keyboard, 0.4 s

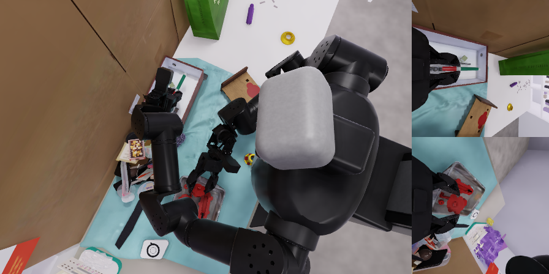R -34 954 -47, -39 46 -80, -83 -55 9, 60. L -121 934 355, 22 79 57, 93 0 -37, 13. Camera 1059, 0 98 18, 100 0 0

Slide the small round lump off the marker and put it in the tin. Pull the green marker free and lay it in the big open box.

R> a9 f18 s27 x41 L> d2 f63 w4 x13
